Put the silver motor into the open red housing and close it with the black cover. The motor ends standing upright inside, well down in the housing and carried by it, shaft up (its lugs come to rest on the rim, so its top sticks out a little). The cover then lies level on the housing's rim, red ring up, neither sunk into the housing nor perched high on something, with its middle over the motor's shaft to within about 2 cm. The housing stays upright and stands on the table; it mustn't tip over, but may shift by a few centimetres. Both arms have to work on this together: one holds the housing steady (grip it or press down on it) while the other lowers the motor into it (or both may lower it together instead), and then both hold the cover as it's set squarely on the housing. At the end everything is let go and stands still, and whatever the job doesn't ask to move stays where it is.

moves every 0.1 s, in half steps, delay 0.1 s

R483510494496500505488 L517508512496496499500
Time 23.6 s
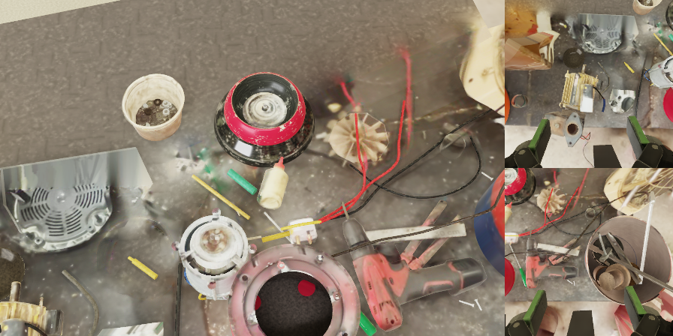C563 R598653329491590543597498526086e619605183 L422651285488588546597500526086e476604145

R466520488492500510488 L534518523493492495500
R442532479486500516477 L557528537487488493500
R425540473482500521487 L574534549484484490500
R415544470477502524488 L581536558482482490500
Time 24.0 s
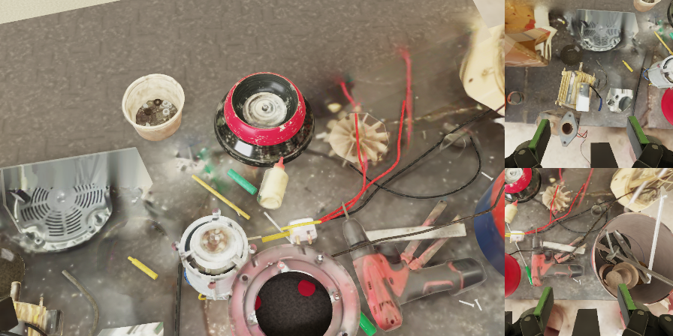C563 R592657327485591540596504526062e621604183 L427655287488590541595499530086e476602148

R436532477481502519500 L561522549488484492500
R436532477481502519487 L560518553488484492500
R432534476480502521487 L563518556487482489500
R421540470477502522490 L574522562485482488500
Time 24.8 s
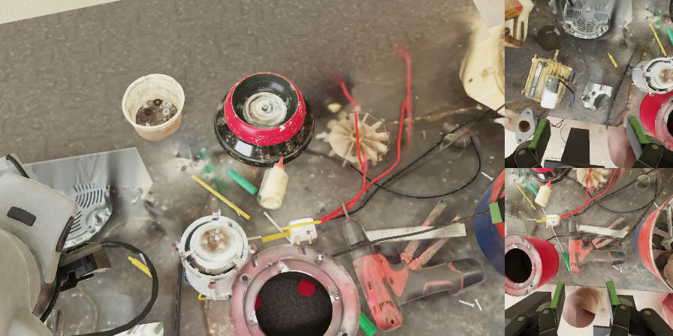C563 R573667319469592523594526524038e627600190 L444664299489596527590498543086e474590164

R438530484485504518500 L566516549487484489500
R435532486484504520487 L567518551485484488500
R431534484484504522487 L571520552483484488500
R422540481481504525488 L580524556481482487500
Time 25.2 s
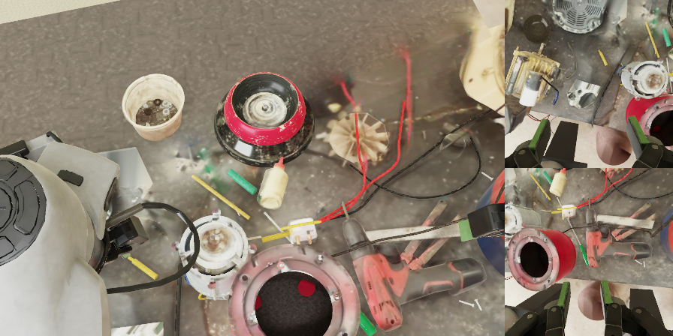C563 R564672316460590516591536521025e630598194 L453668305491597521587498549086e473585175

R439532487484504520500 L566518547484486490500
R437534486483504519488 L567520549485484488500
R431536484482504521488 L571522551483482488500
R422540481479504522490e506462568 L578524555481480487500
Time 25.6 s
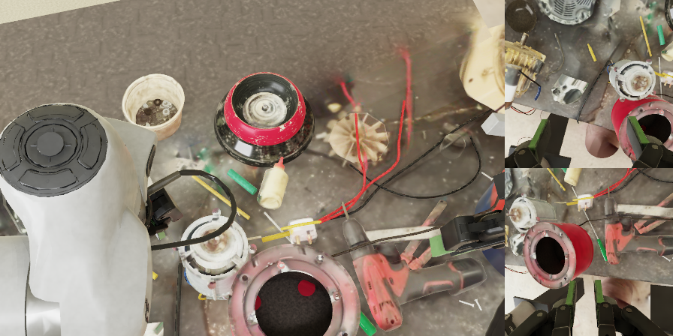C563 R554677312452587508587546517010e632594201 L463673311493599514583498555086e471581186

R439532487483502517500e499468557 L562516545484484490500
R439536487485502518491 L564522548484484490500
R436540488484502520491 L563528550484484490500
R426546482484502522491 L570534554482482490500
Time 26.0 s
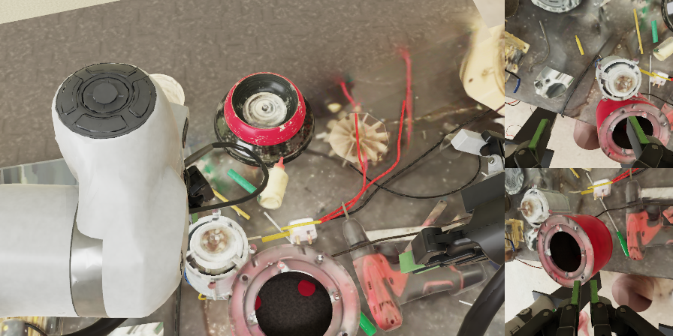C563 R546682309445583502583555512005e633591208 L471677316496600508580498560086e469579196

R433558485485500518500 L564546552486486493500
R446562491489500513500 L551552548489490494500
R461562497493500508500 L536552542492492497500
R471554503496500505500 L525544538498494499500
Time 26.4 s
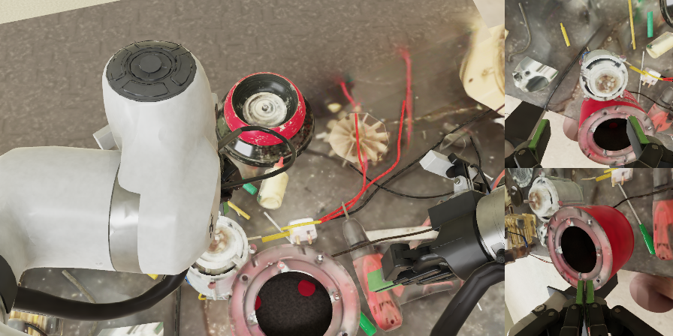C563 R536689305437578496577563507001e633586219 L480685321500600501577499564086e466579208

R477544505e465476558 L519534536
R483536507e465480545 L517526531
R487528508 L513518528
R488522511 L512514526
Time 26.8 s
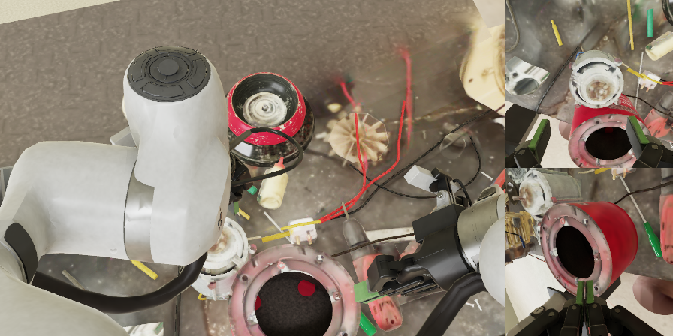C563 R534696304436577494576564506001e630583227 L483691324501600499576500565086e464579215

R488520511 L510510525
R488518511 L508510524
R487518512 L509510522
R489516513 L509510522
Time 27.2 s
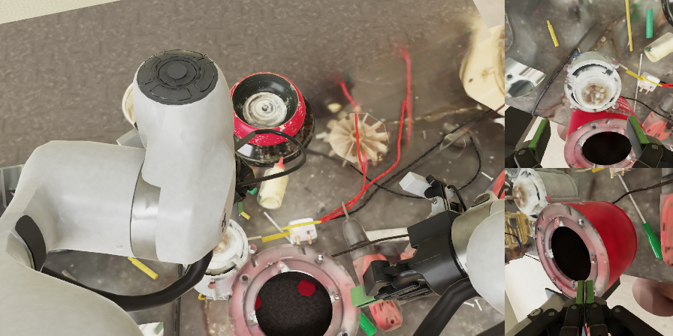C563 R533699304436577494577564506001e628582230 L484694325501600499576500565086e464580218

R491510514 L508504520
R493506514 L506500519
R493502514 L504496518
R493500514 L505494517
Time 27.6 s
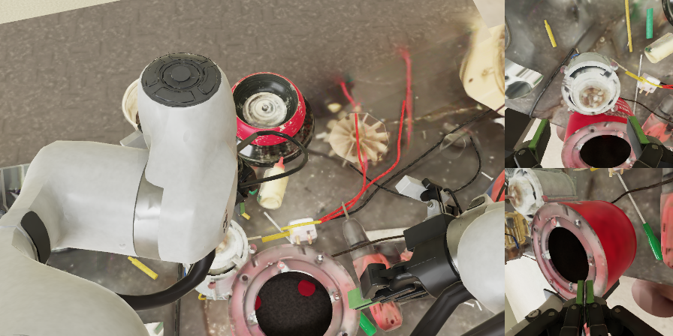C563 R532701304437577494577564506001e626581232 L485696326501600499576500565086e463580220

R493498514 L503492516
R493498514 L503492516
R496500511 L504494514
R497502508 L501498509
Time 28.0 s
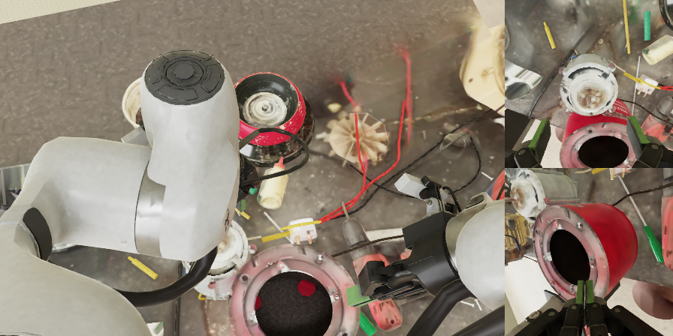C563 R532700305436577495576564507001e626581232 L485695327500600500576500566086e463580220

R499502504 L501500504
hold
hold
hold
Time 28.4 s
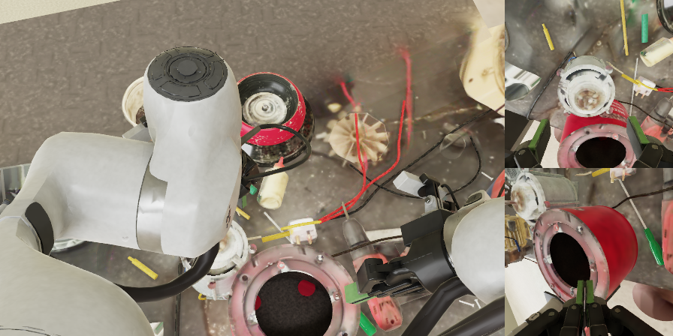C563 R531701306436577495577564507001e625581234 L485695328500600501575499566086e463580221

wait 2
R501502498 L499518497
R501508498 L497536497
R501514498 L498562495
R501518498 L496576492
R501520498 L497578490
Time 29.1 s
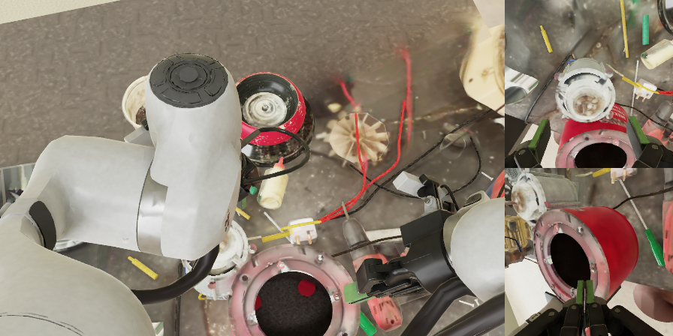C563 R531702306436576495576565507001e625581235 L485701329500600501575499566086e462581224

R501520498 L500570489
R500518500 L499556491
R499516502 L497544490
R499514502 L497536490
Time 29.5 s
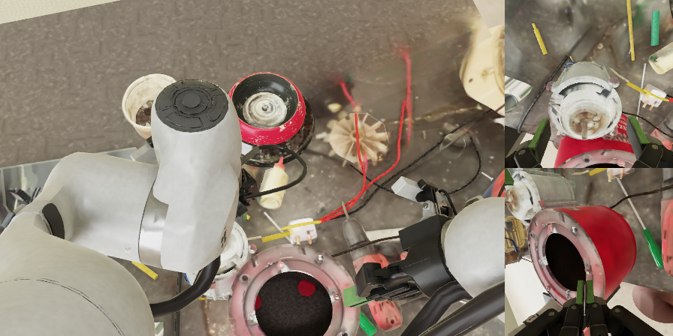C563 R531704305436576495576564507001e623580236 L485709329501600500575499566086e460582229

R499512502 L495530490
R499510502 L495524490
R499512502 L493516489
R499516502e476496508 L493510489
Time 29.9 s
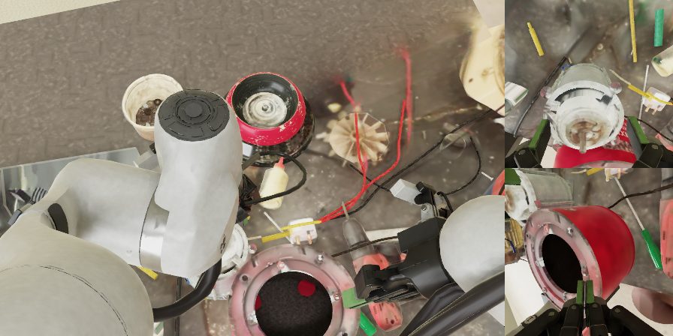C563 R531705305436577495576564507001e622580238 L486713329501600500575499566086e459583232

R499514502e476496508 L493506489
R499514502 L493504489
R502514501 L493504489
R503514499 L493504489
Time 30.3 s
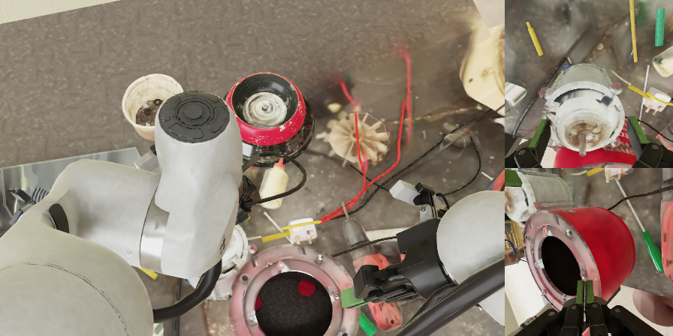C563 R531706306435576496576565507001e621579239 L486714328501600500575499566086e459583232

R504514499 L493502491
R505514498 L494498494
R505514498 L497496497
R505514498 L499494497
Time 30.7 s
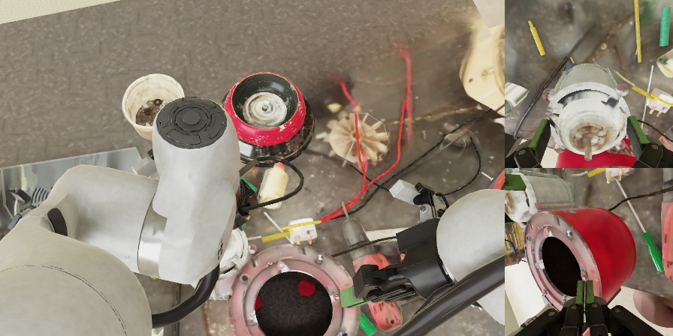C563 R531706306435576496575565507001e620579239 L485715327501600500575499566086e459583232

R505514498 L501494498
R505514498 L501494498
R505514498
R505514498
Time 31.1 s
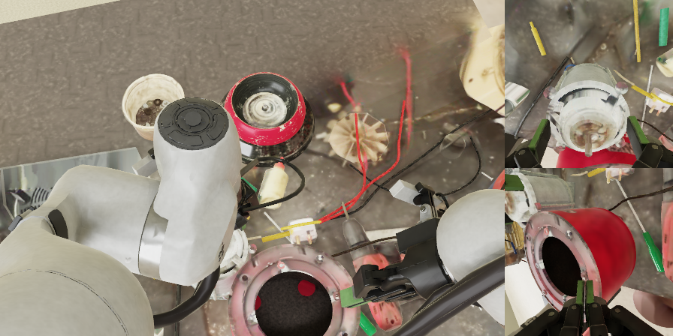C563 R531706306435576496575565507001e620579239 L485714327500600501575499566086e460583231

R505514498
R505514498
R505514498
R505514498
R505516498 L502502501498500499460
R505518498 L502502501498500499460
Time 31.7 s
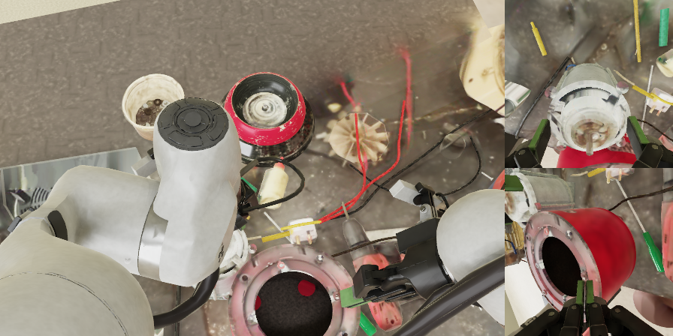C563 R531706306435576496575565507001e620579239 L485714327500600501575499566085e460583231

R505518498 L496482505498500499460
R505520498 L490462509498500499460
R505520498 L485434514498500499460
R505520498 L481404519498500499460
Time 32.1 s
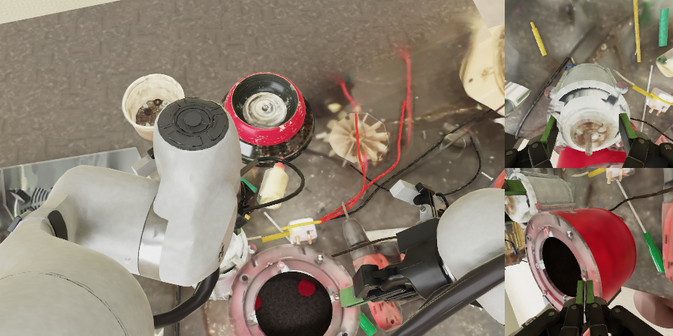C563 R531706306434575496575566507001e620579239 L484714327500600501575500566070e460583231

R505520498 L478378526500500500460
R506520496 L482352534
R506520496 L489336537507504498490
R506520496 L496360530507506498490
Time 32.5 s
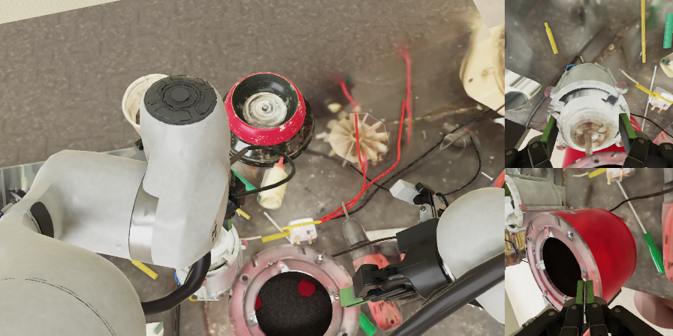C563 R531706306434575496575566507001e620579239 L481706327499600497574503568070e460582228

R506520496 L497362527507506498490
R506520496 L498362523507504498490
R506520496 L499354521506504496490
R506520496 L498344523506504496490
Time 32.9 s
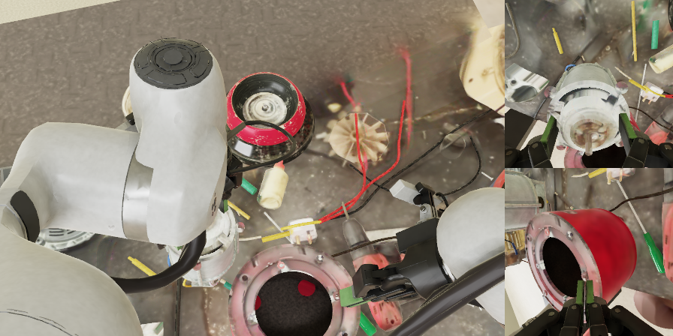C563 R531706306434575496575566507001e620579239 L480693328499600497574503568070e462580221

R506520496 L504336518508506496490
R506520496 L510334514508506496490
R506520496 L514340509508506496490
R506520496 L532354494506506496490
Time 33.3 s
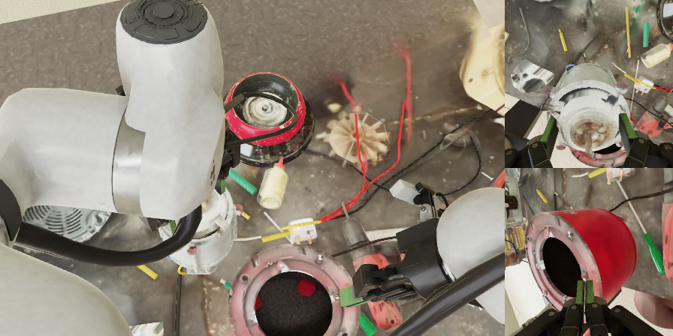C563 R531706306434575496575566507001e620579239 L480678328498600497574503568070e464579216

R506520496 L547366481506506496490
R506520496 L555380475506506496490
R506520496 L570400465506504496490
R506520496 L577418457508504496490
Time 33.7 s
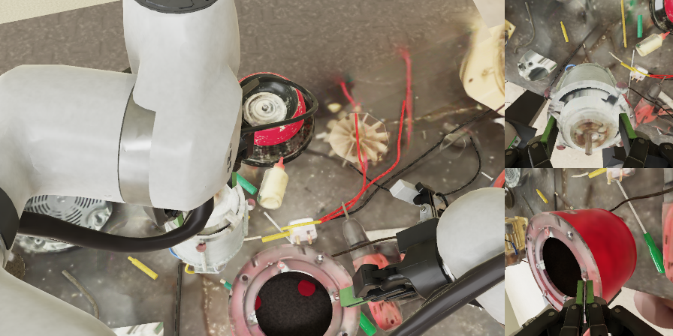C563 R531706306434575496575566507001e620579239 L486668324499600497575503566070e466579210

R506520496 L581432452508502496490
R506520496e471496503 L583444446508500496490
R506520496e470496502 L580450441508500496490
R506520496498498495500 L578452441507498498490
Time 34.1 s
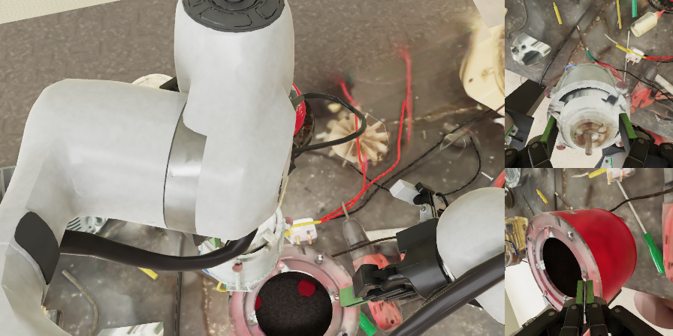C563 R530706306434575497575566507001e620579239 L496667317499600497576503565070e468579204

R506520496495498496500 L567464447509498499490
R508520494495498496500 L557472459509498499490
R508520494495498496500 L547478470510498497490
R508520494 L538478484510498495490
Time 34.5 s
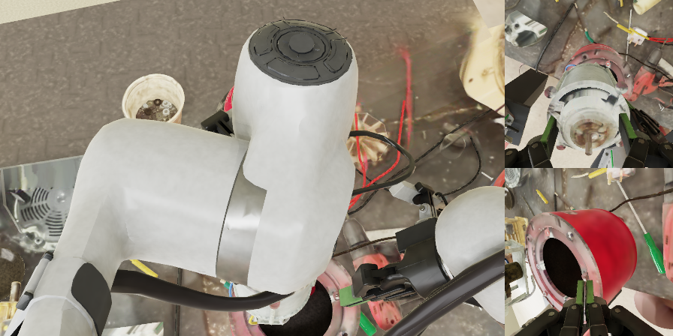C563 R530706306434575496575566506001e619579239 L506669307498600495576504565070e470579198

R508520494 L533472497512498496490
R508520494 L528470506512498496490
R508520494 L526466511512500496490
R508520494 L523466512513500494490
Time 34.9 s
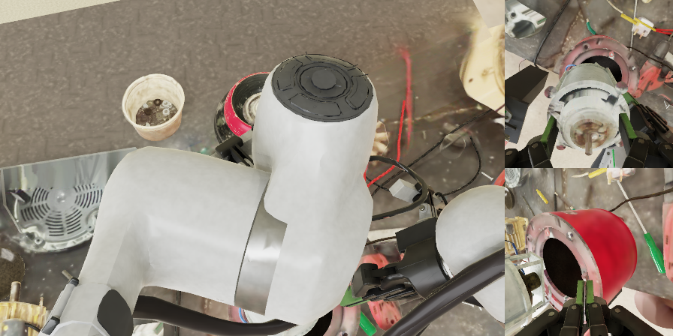C563 R530706306434575496575566506001e619579239 L509673303498600494575505566070e471579196

R508520494 L523466512513500494490
R508520494 L523466512513498494490
R508520494 L525466513512498496490
R508520494 L525462513512500496490
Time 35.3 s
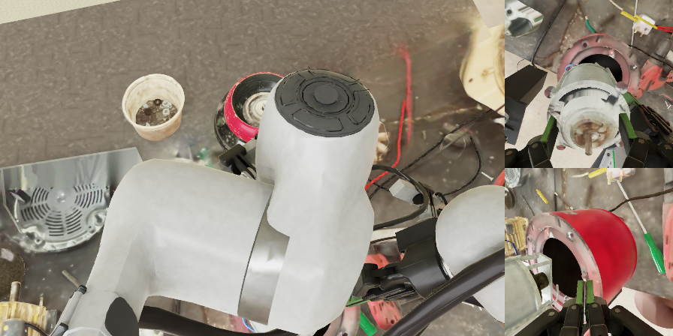C563 R530706306434575496575566506001e619579239 L509676302498600495575505566070e471579196

R508520494 L522456516512500496490
R508520494 L521452518512500496490
R508520494 L518448521512498496490
R508520494 L518448521513498494490
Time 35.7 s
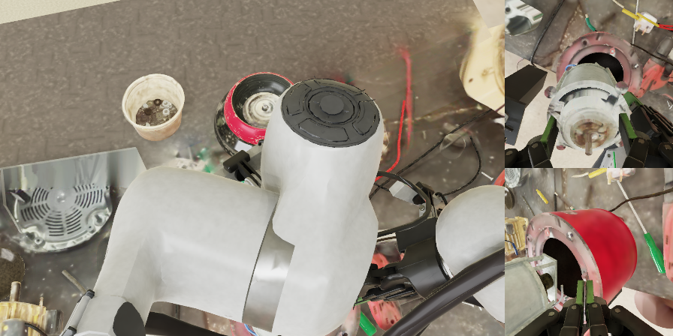C563 R530706306434575496575566506001e619579239 L510677301498600495575505565070e471579196

R508520494 L518448521513500494490
R508520494 L517452519512500496490
R508520494 L510460514507500498490
R508520494 L505476510
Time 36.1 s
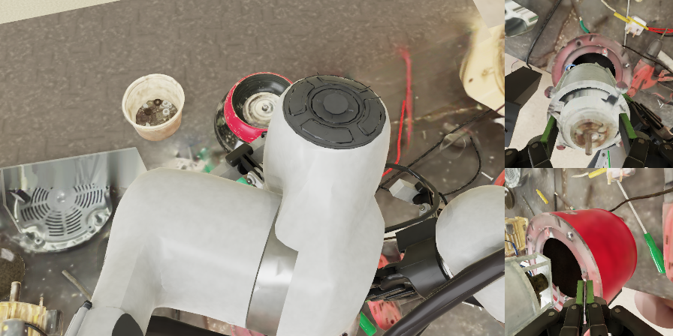C563 R530706306434575496575566506001e619579239 L512672303500600500575500566070e471580193

R508520494 L500492506
R508520494 L496504501
R508520494 L496508499
R508520494 L498506499
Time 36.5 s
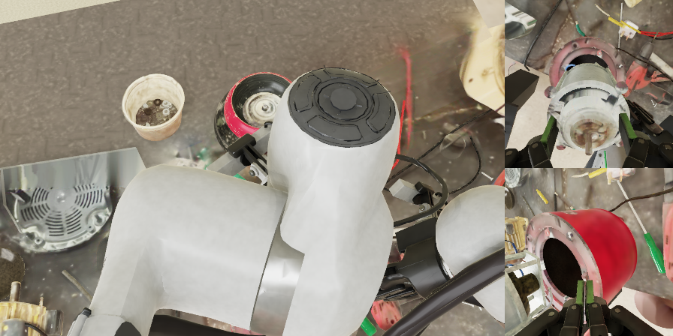C563 R530706306434575496575566506001e619579239 L512670304500600502575499567070e472580192

R508520494 L502506501
R508520494 L504502501
R508520494 L505500504
R508520494 L503498503
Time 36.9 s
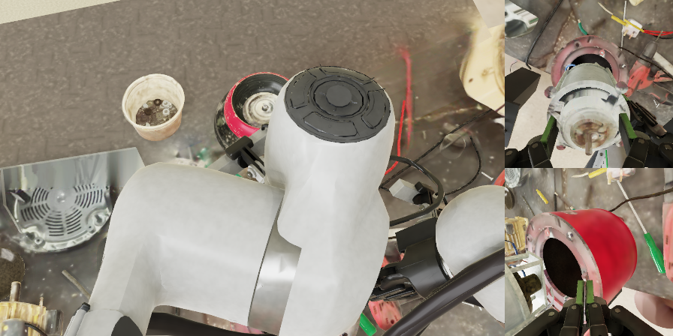C563 R530706306434575496575566506001e619579239 L512671304500600500575500567070e472580193

R508520494
R508520494
R508520494
R508520494
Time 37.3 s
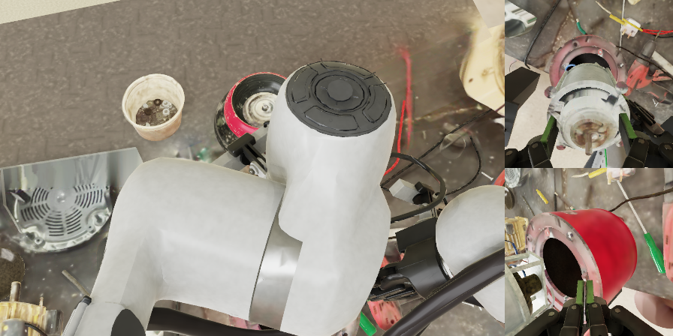C563 R530706306434575496575566506001e619579239 L513671304500600500575500566070e472580194

R508520494
R508520494 L499510497
R508520494 L499520497
R508520494 L499536497
R508520494 L499550497
R508520494 L498562499
R508520494 L497568503
R508520494 L497572503
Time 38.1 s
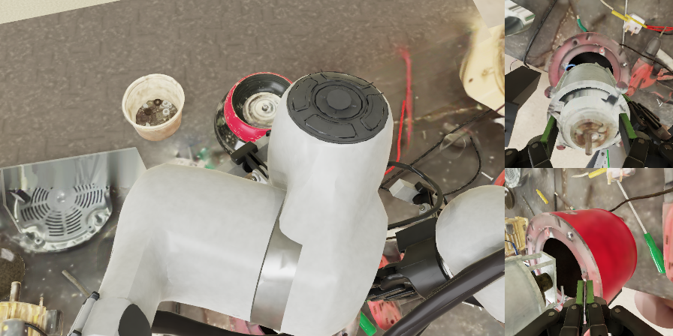C563 R530706306434575496575566506001e619579239 L513675303501600498575501566070e471579196

R508520494 L495574502
R508520494 L493578502506498502490
R508520494 L493580502506498502490
R508520494 L491580501506498502490
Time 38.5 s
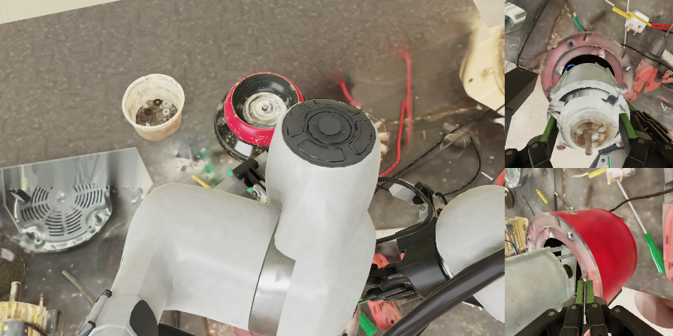C563 R530706306434575496575566506001e619579239 L514685304502600497576500565070e471579200

R508520494 L491580501507498505490
R508520494 L489580500507498505490
R508520494 L492580499507496505490
R508520494 L492562497505496504490
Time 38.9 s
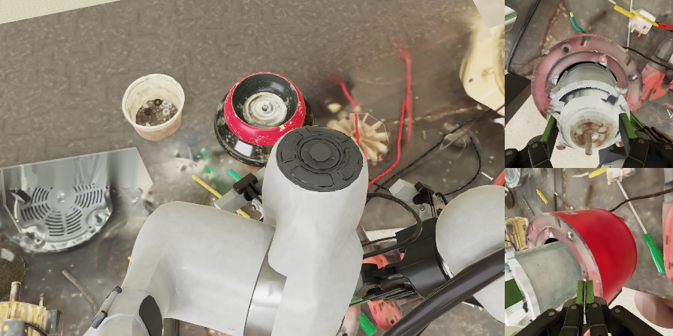C563 R530706306434575496575566506001e619579239 L513695304502600498576500564070e471579205

R508520494 L493556495505496504490
R508520494 L493548495505496504490
R508520494 L495546496507496505490
R508520494 L494542494507496505490
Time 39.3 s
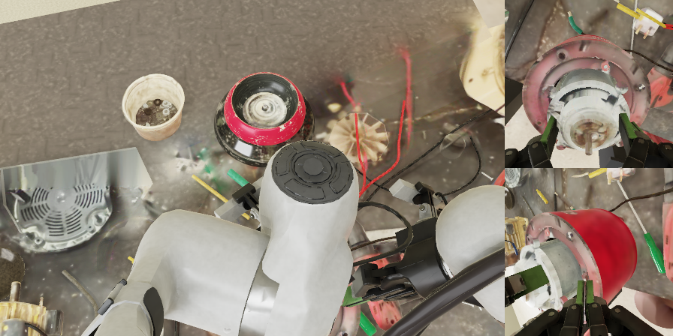C563 R530706306434575496575566506001e619579239 L513703305502600497576500565070e470579211

R508520494 L495538490507496505490
R508520494 L495534490507496505490
R508520494 L495532490506496506490
R508520494 L495532490506496506490
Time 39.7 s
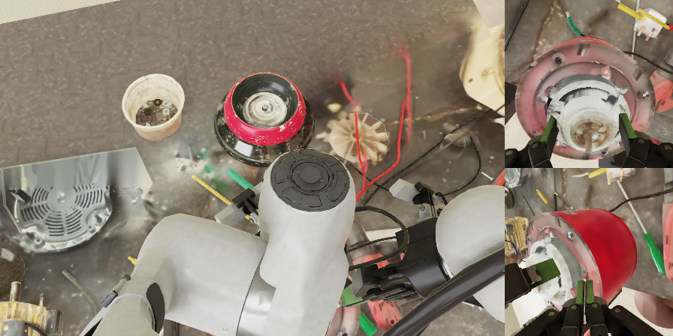C563 R530706306434575496575566506001e619579239 L513706305502600498576500565070e469579214

R508520494 L496532488505496504490
R508520494 L496528488505498504490
R508520494 L494522487505498504490
R508520494 L494518487507498505490
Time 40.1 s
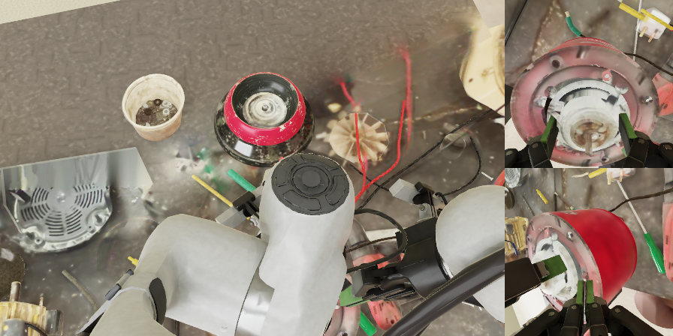C563 R530706306434575496575566506001e619579239 L513709305502600497576500565070e469580216

R508520494 L494514487507498505490
R508520494 L494512487507498505490
R508520494 L495512485507498505490
R508520494 L495510485505498504490
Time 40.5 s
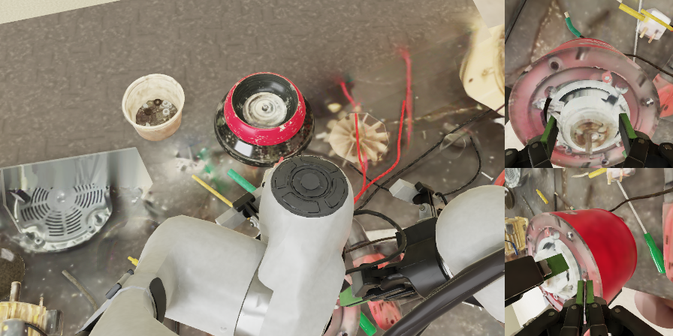C563 R530706306434575496575566506001e619579239 L513709305502600498576500565070e469580216

R508520494 L494506487505498504490
R508520494 L493502489
R508520494 L493502489
R508520494 L494502492
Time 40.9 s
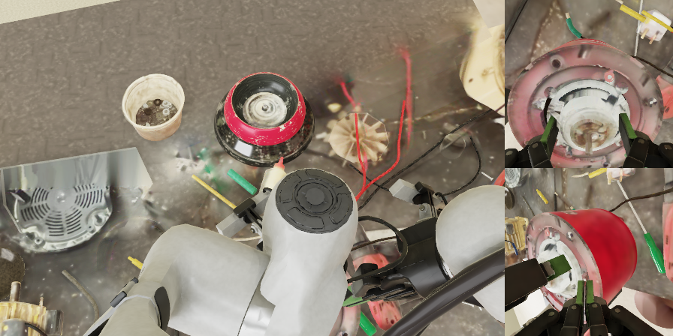C563 R530706306434575496575566506001e619579239 L513710304501600501575499566070e469580215

R508520494 L498502495
R508520494
R508520494
R508520494
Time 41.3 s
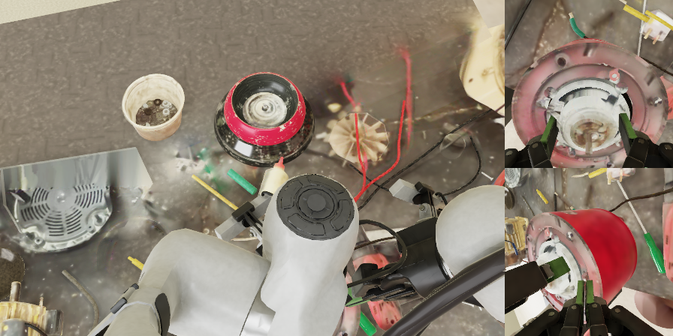C563 R530706306434575496575566506001e619579239 L512710304500600501575499566070e469580214

R508520494
R508520494 L500502500498500499516
R508520494 L500502500498500499516
R508520494 L500502500498500499516
R508520494 L501504496498500499510
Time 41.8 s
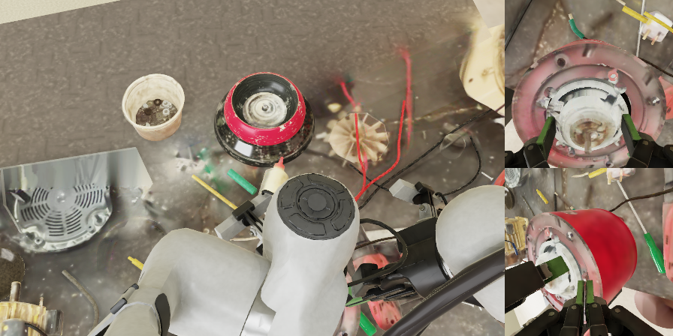C563 R530706306434575496575566506001e619579239 L512709304500600502575499566079e470579213

R508520494 L501514492
R508520494 L502520488492500499500
R508520494 L502520488492500499500
R508520494 L501518490494500500500
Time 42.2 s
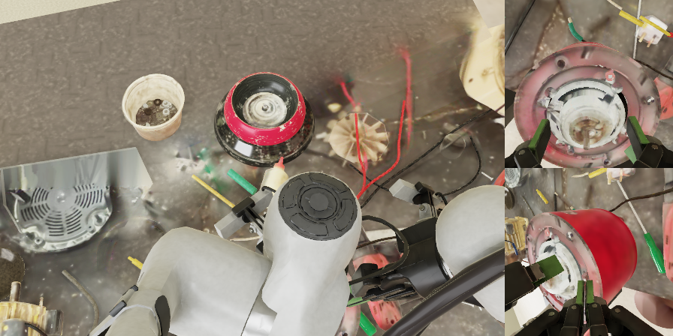C563 R530706306434575496575566506001e619579239 L512708305500600503575498566086e470579212

R508520494 L502514494
R508520494 L501508498
R508520494
R508520494
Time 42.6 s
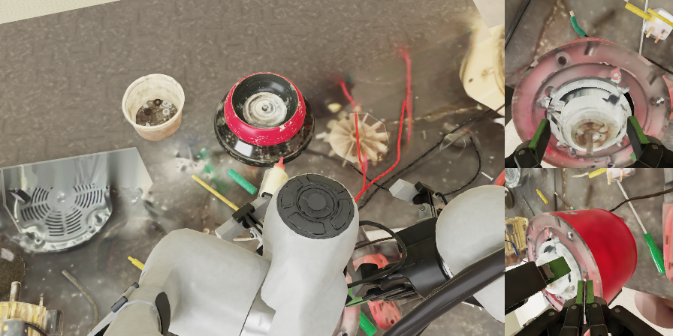C563 R530706306434575496575566506001e619579239 L512711303500600500575500566086e469580214

R513498498 L500474506
R518476502 L499452508
R528438516498498495514 L497414516
R532398524 L495380521501502498500
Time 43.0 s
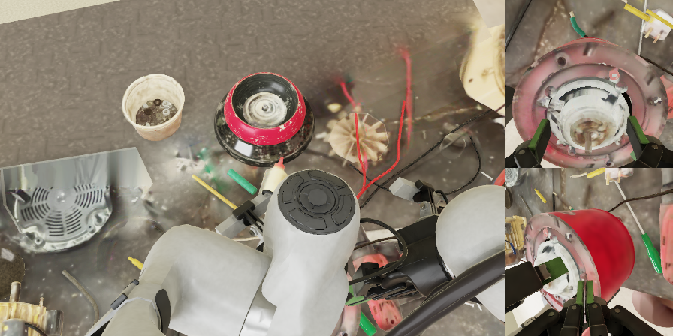C563 R532706307436576495576564507002e619579237 L512709304500600500575501566086e469579214

R521400548499500497508 L488392540504506495494
R513416564501498496500 L484416558505512491494
R507446564500498494500 L481448559504514489500
R503476571498496489507 L481476567501516485495
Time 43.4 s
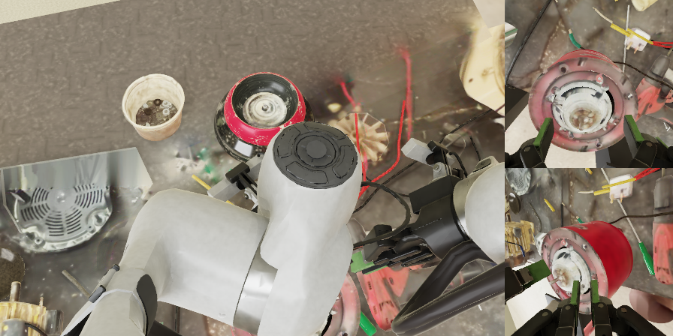C563 R534694315437577496577563509011e621580232 L510695311500600503576498565080e469579209

R499494580495496485507 L479492577501518485495
R498504590495494483505 L480502588502520484500
R498506571495496485500 L489506573501516485500
R499506576495496485508 L488506581503518486500
